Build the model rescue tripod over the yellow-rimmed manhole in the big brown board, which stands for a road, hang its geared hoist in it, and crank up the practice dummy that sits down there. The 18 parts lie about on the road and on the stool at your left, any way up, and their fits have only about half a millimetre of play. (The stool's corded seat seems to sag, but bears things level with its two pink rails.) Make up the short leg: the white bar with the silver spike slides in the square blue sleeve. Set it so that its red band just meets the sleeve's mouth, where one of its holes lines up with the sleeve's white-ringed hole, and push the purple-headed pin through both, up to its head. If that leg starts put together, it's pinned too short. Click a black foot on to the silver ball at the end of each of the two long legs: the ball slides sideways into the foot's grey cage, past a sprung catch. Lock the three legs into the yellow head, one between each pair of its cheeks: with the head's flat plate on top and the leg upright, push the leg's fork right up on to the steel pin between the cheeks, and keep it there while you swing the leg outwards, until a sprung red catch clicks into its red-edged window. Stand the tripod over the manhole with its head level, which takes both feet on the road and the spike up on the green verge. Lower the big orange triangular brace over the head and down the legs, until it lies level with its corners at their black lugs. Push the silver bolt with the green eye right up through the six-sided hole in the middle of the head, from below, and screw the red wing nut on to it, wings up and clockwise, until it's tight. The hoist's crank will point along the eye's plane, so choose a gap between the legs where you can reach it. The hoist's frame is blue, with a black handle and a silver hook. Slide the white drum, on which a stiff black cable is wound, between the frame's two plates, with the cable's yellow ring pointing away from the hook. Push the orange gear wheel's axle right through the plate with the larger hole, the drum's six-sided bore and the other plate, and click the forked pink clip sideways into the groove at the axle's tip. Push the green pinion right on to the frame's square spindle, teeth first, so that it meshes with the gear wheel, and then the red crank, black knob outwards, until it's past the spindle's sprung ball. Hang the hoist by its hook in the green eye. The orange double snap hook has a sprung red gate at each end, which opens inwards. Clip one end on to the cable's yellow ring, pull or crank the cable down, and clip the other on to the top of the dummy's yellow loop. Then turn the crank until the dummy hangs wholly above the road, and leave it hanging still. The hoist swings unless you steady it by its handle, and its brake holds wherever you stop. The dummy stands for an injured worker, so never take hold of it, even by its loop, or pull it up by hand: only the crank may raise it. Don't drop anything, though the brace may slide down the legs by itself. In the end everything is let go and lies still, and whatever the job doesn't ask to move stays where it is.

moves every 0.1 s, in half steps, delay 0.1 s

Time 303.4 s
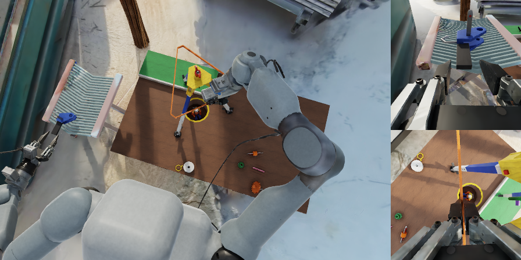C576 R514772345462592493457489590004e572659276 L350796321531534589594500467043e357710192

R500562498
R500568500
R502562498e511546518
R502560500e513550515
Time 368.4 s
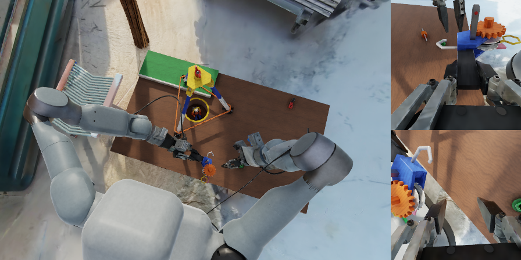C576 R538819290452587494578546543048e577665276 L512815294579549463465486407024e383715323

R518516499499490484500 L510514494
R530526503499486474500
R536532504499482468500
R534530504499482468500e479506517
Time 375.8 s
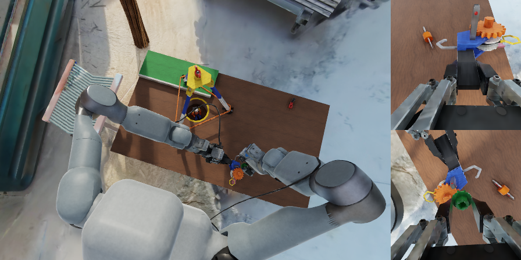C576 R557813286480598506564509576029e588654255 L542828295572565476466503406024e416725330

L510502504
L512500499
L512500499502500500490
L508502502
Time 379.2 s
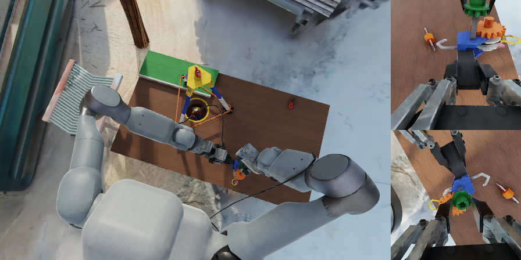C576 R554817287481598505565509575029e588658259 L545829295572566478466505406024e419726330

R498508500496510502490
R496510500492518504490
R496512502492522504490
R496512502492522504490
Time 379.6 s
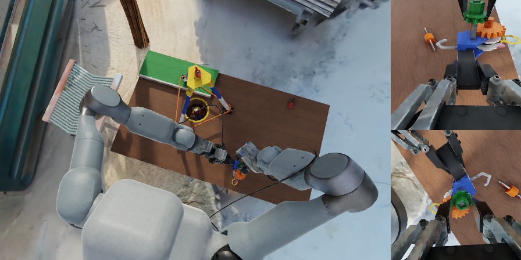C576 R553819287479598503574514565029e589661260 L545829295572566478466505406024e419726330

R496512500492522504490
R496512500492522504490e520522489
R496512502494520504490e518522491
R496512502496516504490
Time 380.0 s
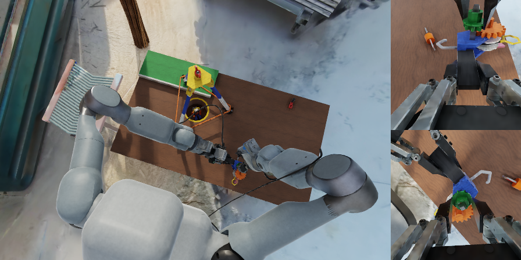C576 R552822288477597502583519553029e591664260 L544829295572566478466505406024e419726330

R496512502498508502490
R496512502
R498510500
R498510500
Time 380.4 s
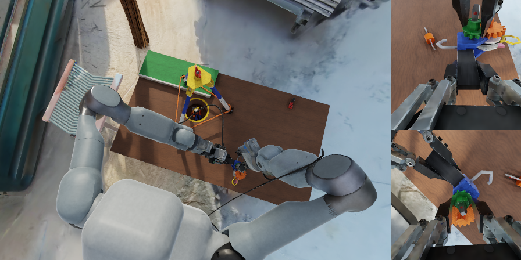C576 R552823288476597502584520551029e592667260 L545829295572566478466505406024e419726330

R496512502
R498510502
R500500500
R500500500 L502496500
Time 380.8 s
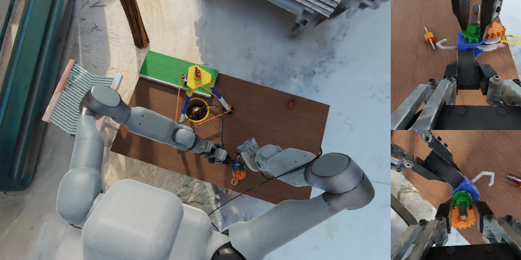C576 R551825288476597502584520551029e592668261 L544829296571566478467505406024e419726330

L502496500
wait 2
R500502498500500500520
R500500498500500500520
R500500498500500500518
R500500500500500500507
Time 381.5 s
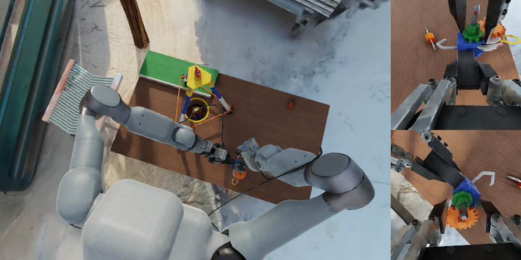C576 R551825289476597502584520551046e592668261 L544829296572566478467505406024e419726330

hold
hold
hold
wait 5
R506472506500502498489
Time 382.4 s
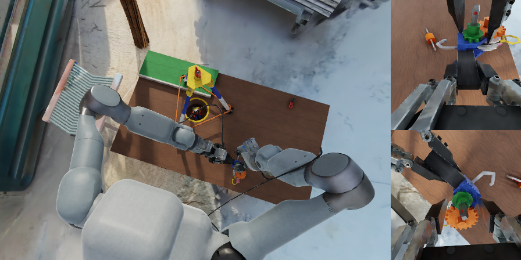C576 R551825289476597502584520551048e592666260 L545829296572566478467505406024e419726330

R513442511502504498489
R511434514504502498492 L498506502
R504462534506510492500 L496506504
R497484558507518486500 L496506504
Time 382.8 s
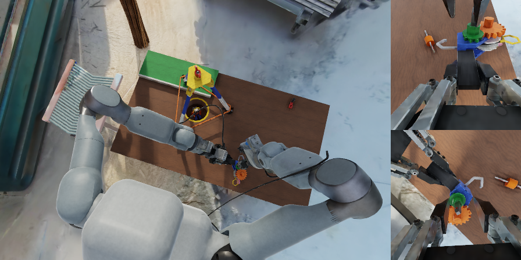C576 R554815293480598505587515547038e591661257 L545828295572565477466505406024e419726330

R491492558509514486500 L496506504
R501498556509514488500e497510514 L496506504
R513504559512516489500e503518512 L496506506
R517504559512516489500 L496506504
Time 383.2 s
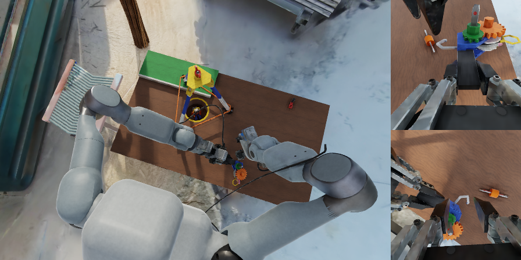C576 R555815307493599515593502535038e589662261 L545828295572566477466505406024e419726330

R527506559514516489500 L498504504
R531510563516516491500 L498504504
R539512562516518491500 L498504504
R541512560514516493500 L506502506494494500490
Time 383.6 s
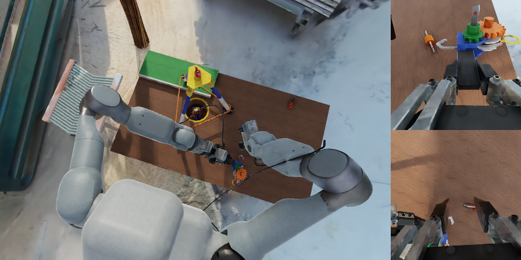C576 R562817319502597525597492524038e589666264 L545828295572566477467504406024e419727330

R543514560514516493500 L514498507486486499490
R547514560516518493500e514536503 L520494509484484499490
R548516554516516497500e520538495 L520492509482484499490
R554518550516518499500 L521492511482484499490
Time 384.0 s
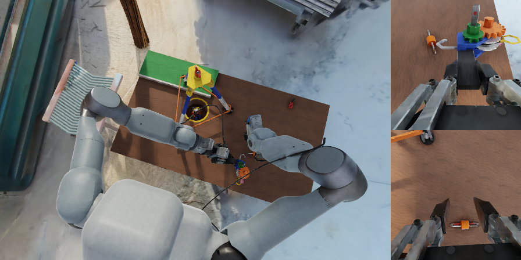C576 R571821330508593535599487511038e591672265 L549827296575562477477492403024e418730329

R558518549516518499500 L518494509484484497490
R556518548516516501500 L519496511484484497490e487530487
R560518545516516501500 L519494511482484499490
R560520543514516501500 L519494511482484499490
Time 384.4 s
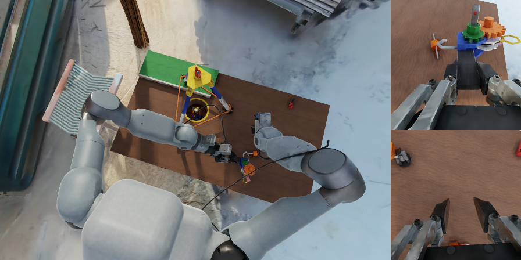C576 R581824338512590543599487500038e593678265 L552826297578559478486482403024e417734327

R560520543514516501500 L519492511482484499490
R562520543514516501500 L518494509482484499490
R562520541514516501500e516546489 L521494511484484497490
R564520539514516503500e515546487 L520496509482484497490
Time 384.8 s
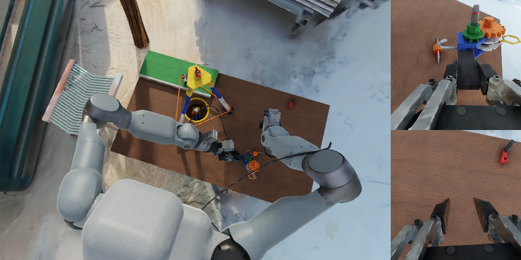C576 R592828346516585550599488488038e595686264 L556824299581555480497470405024e416738325

R566520537514516503500 L520494507482484499490
R568520537514514503500 L520492509484484499490
R568520535514514503500 L512494503490490498490
R571520531512516503500 L504500500e496514492
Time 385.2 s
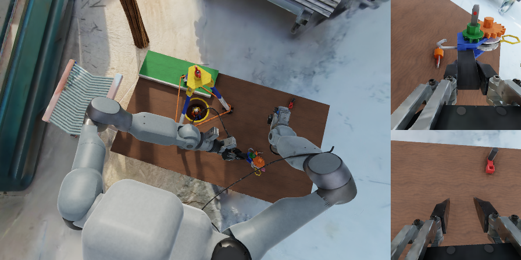C576 R604833354519581556597493477038e597695264 L559823300583553482506459409024e416741324

R565520529510514504500
R545510522508508502500
R537508516506506500500 L498502504
R531508519506506502500 L498502504
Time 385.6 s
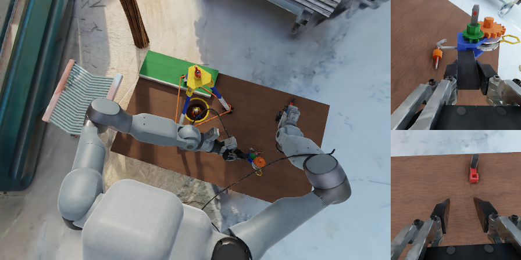C576 R614836358521578559595496470038e597701264 L560823299583552482506459409024e416742323

R531510517506506502500
R527506515506506502500
R521504511504504502500
R516502509
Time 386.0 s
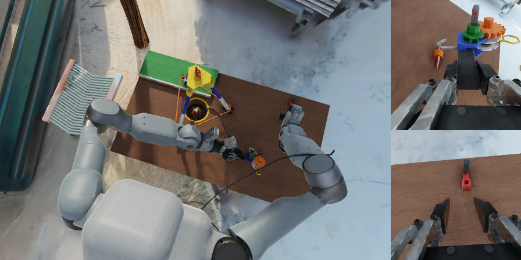C576 R619838360523576561594498466038e597705264 L560823300583552482506459409024e416742323

R512502507502502500500
R510502508502502500500e491502514
R508502508504502502500e489500515
R512500505
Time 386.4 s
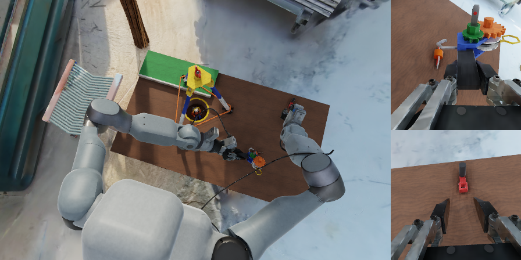C576 R620839362523575562594500465038e596706265 L560823300583552482506459409024e416742323

R514502503502502500500
R508502504
hold
R500498504
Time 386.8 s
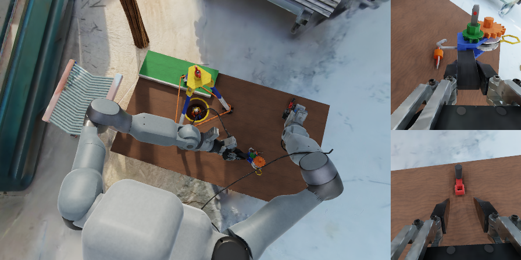C576 R623839362524575562593500464038e595707266 L560823300583552482506459409024e416742323

hold
hold
R500502506
R500506510
R502508510
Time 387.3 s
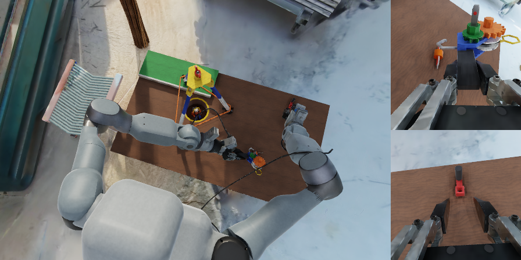C576 R623840363524575562593500464038e595708267 L560823300583552482506459409024e416742323

R502510508
R502510508
R502508508e485506519
R502508510e483504521
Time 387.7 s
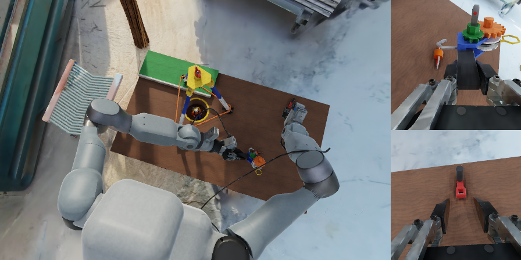C576 R622842365523575562593501464038e593710269 L560823300583552482506459409024e416742323

R506506510
R508508508
R506510506
R504510508
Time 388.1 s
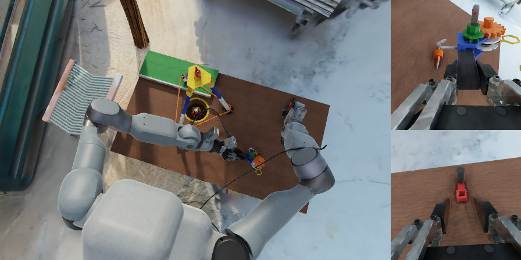C576 R623843366524575562593500464038e591712271 L560823300583552482506459409024e416742323

R504508510
R504510508e485510515
R504510508e483510517
R506508508
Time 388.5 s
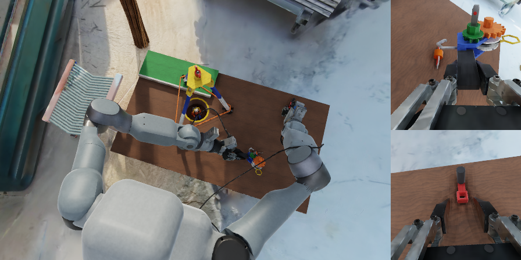C576 R623845368523575562593501464038e589714273 L560823300583552482506459409024e416742323

R508508506
R506510506
R504510508
R502504506502500498462
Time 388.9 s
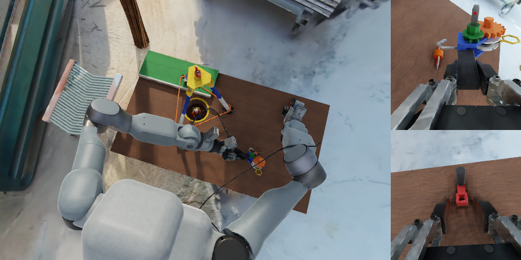C576 R625847369524575562593500464038e587716274 L560823300583552482506459409024e416742323

R502502502500500498462
R500502498500500500473
R498502498500500500485
R498502498500500500485
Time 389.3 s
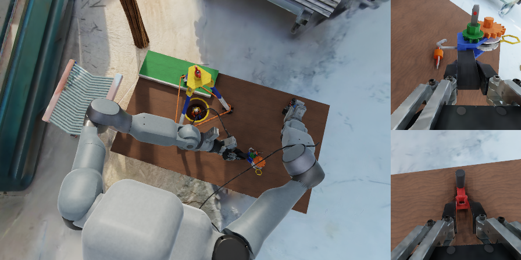C576 R625847370524574563593500464016e587717274 L560823300583552482506459409024e416742323

R498502498498500500485
R498502498
R498502498
R498502498
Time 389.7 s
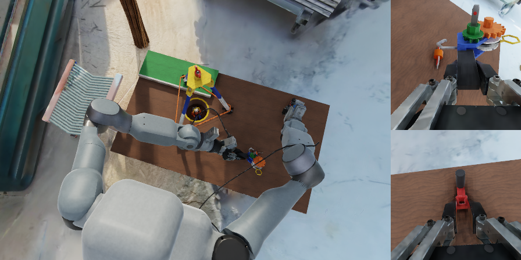C576 R625847370525574562593499464016e587715274 L560823300583552482506459409024e416742323

R498502498
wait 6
R494460492
R487420485498498502490
R471406467498498504490
R451422444496498506490
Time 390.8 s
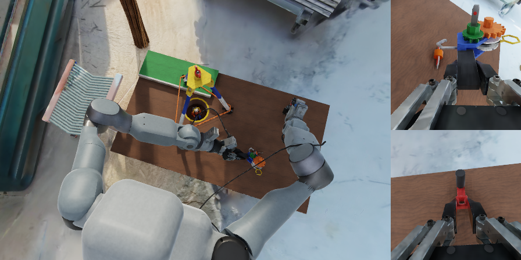C576 R621834365523576561594500465016e592701270 L560823300583552482506459409024e416742323

R431442425492496508490
R431442427490498508490
R439450439492498508490
R446460446494498508490e524452451
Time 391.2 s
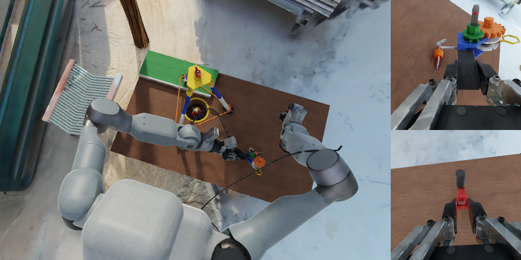C576 R610824353518580557594502467016e596687263 L560823300583552482506459409024e416742323

R456466446494498506490e522462449
R454464452496498506490
R452464454496498506490
R456470450496500504490
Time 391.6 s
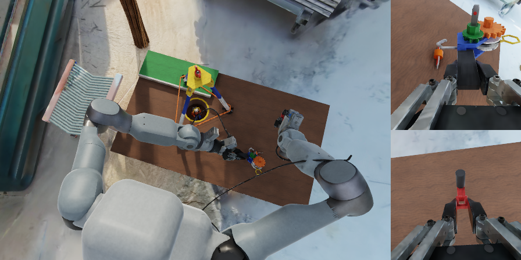C576 R602818342514583554595504468016e599678255 L560823300583552482506459409024e416742323

R456470450494498504490
R452470450494498506490
R456470450496498506490e514476451
R454474448496498506490e514482449
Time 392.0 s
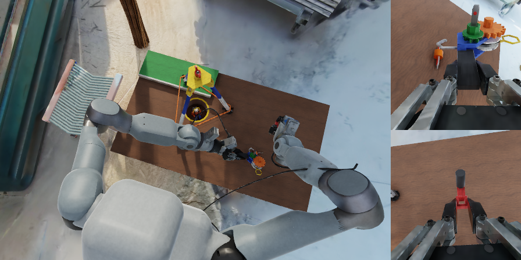C576 R593813332511586550595506469016e600672248 L560823300583552482506459409024e416742323

R452476446494500506490
R450476448494498506490
R452480448494498506490
R454484446494498506490
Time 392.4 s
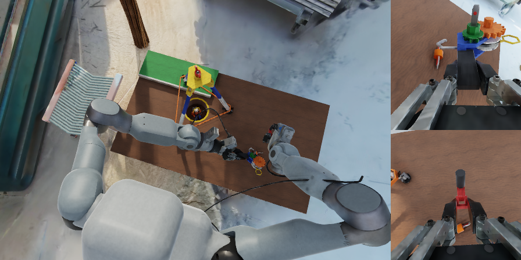C576 R583809321507589546595508470016e602668240 L560823300583552482506459409024e416742323

R456484452496498504490
R471488469
R475492477498500504490e507504476
R479494477e509506474
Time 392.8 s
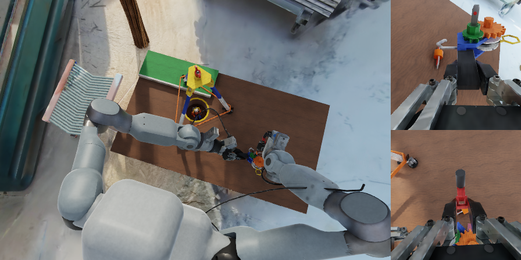C576 R576807312504590543595509471016e603666235 L560823300583552482506459409024e416742323

R477494479498500502490
R481494485
R487494489500500502490
R490496490
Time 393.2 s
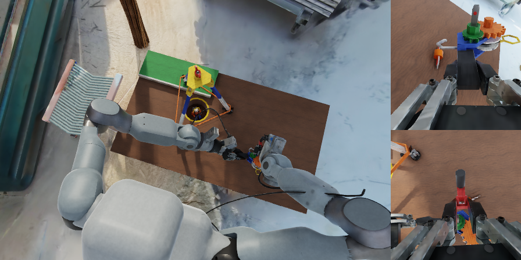C576 R573807308503591541595510471016e603666233 L560823300583552482506459409024e416742323

R492496492
R492496492500502502490
R494496494
R494496494
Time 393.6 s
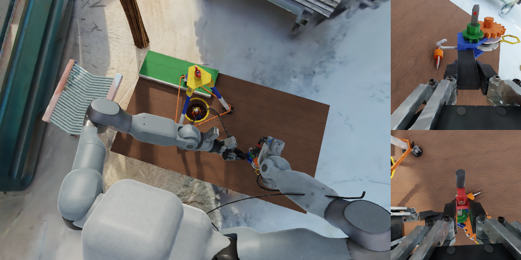C576 R571806306502591541595511471016e603666231 L560823300583552482506459409024e416742323

R496496494500500502490
hold
R502498504
R502498506
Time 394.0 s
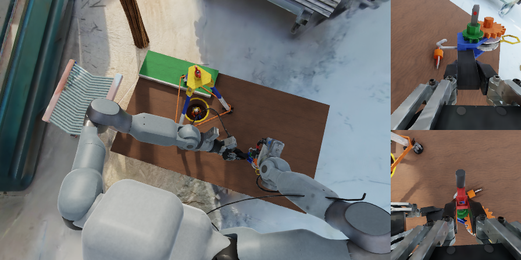C576 R570806305501592540595511472016e603666230 L560823300583552482506459409024e416742323

R502498506
R502498506
R502498506
R502498506
R502498506
R502498504
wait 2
R500502502498502500490
R498506502496502502490
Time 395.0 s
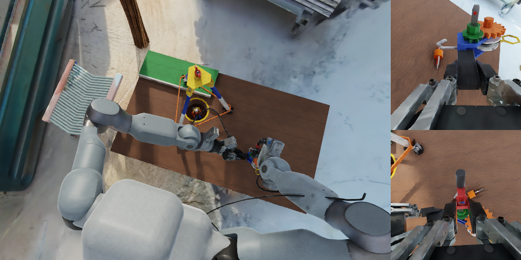C576 R570806305501592540595512471016e603666231 L560823300583552482506459409024e416742323

R498506502
hold
hold
hold
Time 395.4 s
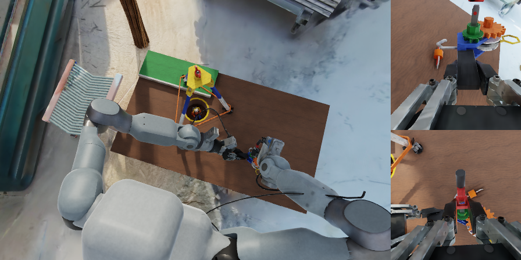C576 R570807306501592539595512470016e603666232 L560823300583552482506459409024e416742323

hold
R500504498
R498508494
R498512494
R496512494
R496512494
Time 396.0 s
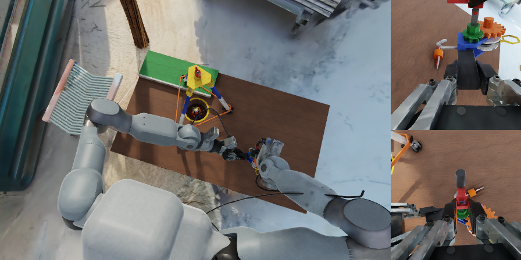C576 R569809305501592539595512470016e604667233 L560823300583552482506459409024e416743323

R496510494
R498512492
R498514490 L502496500
R500500500 L504494498
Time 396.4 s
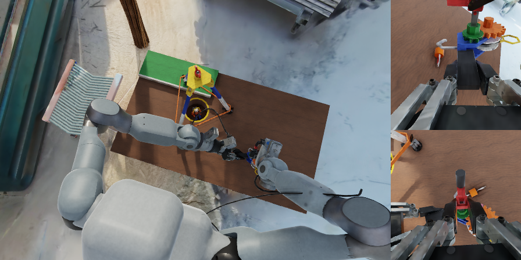C576 R568810305501592540595512471016e604668234 L559824300583553482507459409024e416743323

R500500500500500500490 L504492500
L502496500
hold
L502500496
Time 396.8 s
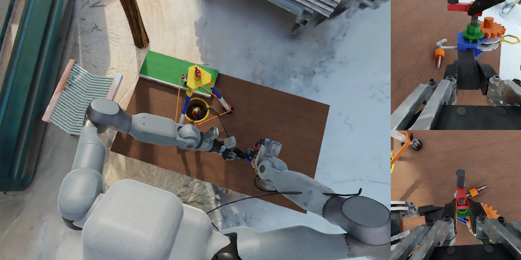C576 R568810305500592540595512471017e604668234 L559823300583553482507459409024e416742323

L502500496
R500498498
L502500496
R500498498
R500500498
R500500496
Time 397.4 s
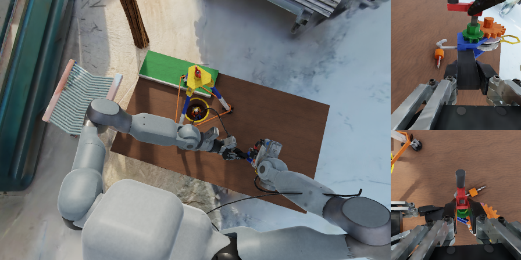C576 R569810305501592540595512471017e604668234 L560823300583552482506459409024e416743323

R498506494
R496510494
R496514492
R496512494
